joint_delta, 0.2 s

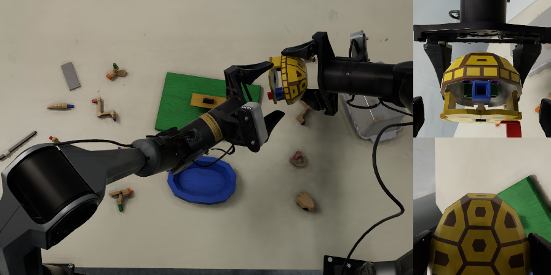R joints -6 104 -56 76 53 -9, 392 -167 144, 40 72 -56, -58 -27 -77, 84. L joints -48 116 -57 10 -47 44, 339 -118 165, 58 -80 -16, -59 -27 -76, 100. Camera 7 -7 865, 33 1 -94, 0 -100 -1

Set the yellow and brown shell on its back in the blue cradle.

R500500500500500500490 L499507488500505500500
